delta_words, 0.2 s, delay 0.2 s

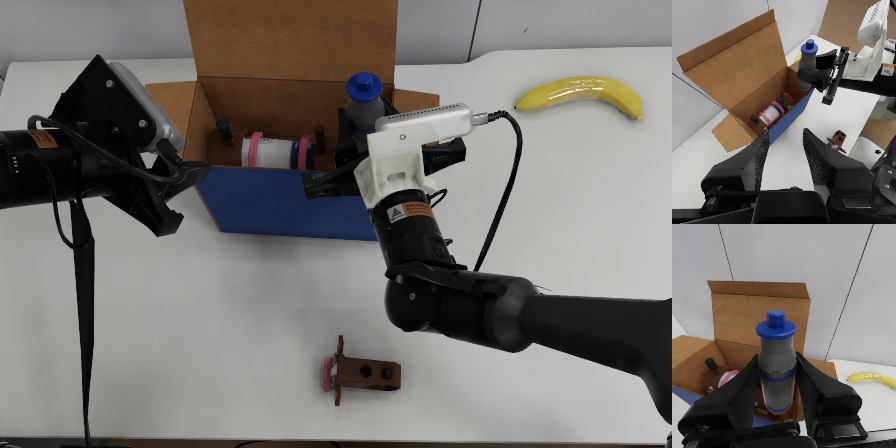R 0 580 373, -24 18 95, 97 1 24, 40. L -174 521 299, 54 71 46, 65 0 -76, 44. Camera 851, -5 92 40, 100 5 0

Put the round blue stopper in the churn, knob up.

R down 19 tipaway 2 tipright 1 close 11 L tipaway 0 open 1
